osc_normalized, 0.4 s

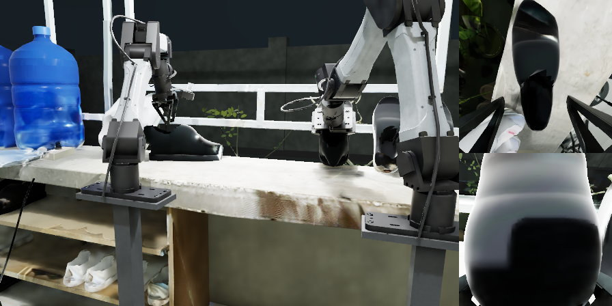R 474 -107 111, 84 2 -54, 5 -100 4, 73. L 417 426 138, 4 -16 -99, -93 -36 2, 98. Camera -623 -182 241, 92 35 -18, 35 -94 0

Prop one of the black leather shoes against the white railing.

[0.004, -0.010, 0.004, 0.001, -0.008, -0.006, -1.00, 0.005, -0.028, -0.154, -0.009, -0.020, -0.010, -1.00]
